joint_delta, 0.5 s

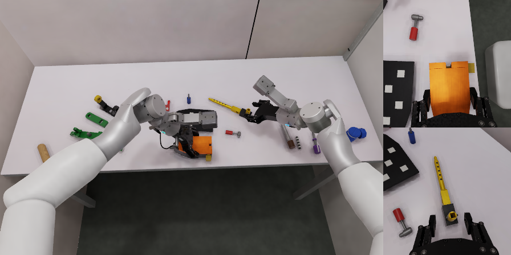R joints 58 37 -63 -55 34 20 37, 640 -213 67, 54 50 -68, 77 -62 15, 47. L joints -73 18 85 -57 -26 28 -58, 512 -13 57, 0 -49 -87, -100 1 0, 64. Camera 147 -7 867, 47 1 -88, 0 -100 -1

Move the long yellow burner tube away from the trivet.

R543459484618514535593501 L500500500500500500500459
